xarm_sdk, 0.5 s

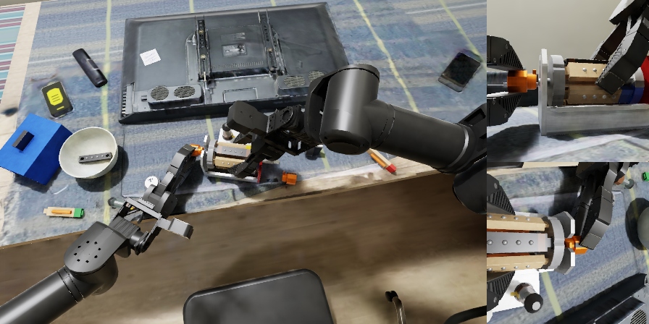R 464 2 54, 17 51 -84, 95 -31 0, 70. L 497 117 60, 81 -58 -1, 0 1 -100, 29. Camera 184 30 691, 38 -7 -92, -17 -98 0
right.set_servo_cartesian([464.3, 2.3, 54.4, 180.0, -32.5, 71.8])
right.set_gripper_position(550)
left.set_servo_cartesian([496.8, 116.7, 59.8, -90.3, 0.2, -125.5])
left.set_gripper_position(227)

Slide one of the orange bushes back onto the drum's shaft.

right.set_servo_cartesian([463.9, 2.0, 54.1, 180.0, -32.5, 71.8])
right.set_gripper_position(234)
left.set_servo_cartesian([492.8, 107.7, 58.6, -90.4, 0.0, -125.6])
left.set_gripper_position(0)
